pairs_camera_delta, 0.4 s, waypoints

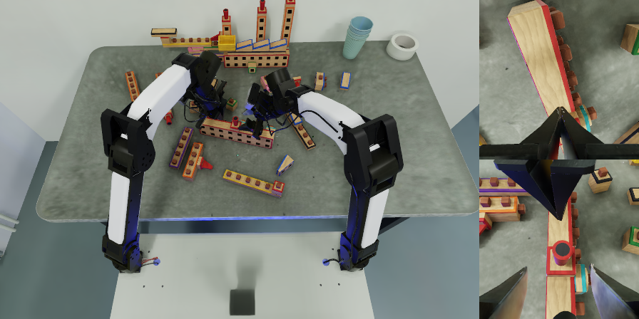R 12 -121 877, -67 19 72, 25 -86 45, 52. L -60 -133 897, 28 40 88, 47 -85 24, 0. Camera 823, -1 -48 -88

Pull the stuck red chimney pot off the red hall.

R: position x=-33 y=+7 z=+36 rotation rx=-0.4 ry=-0.3 rz=-0.2 grip=-1 | L: position x=-5 y=+17 z=+23 rotation rx=-0.5 ry=-1.7 rz=+0.8
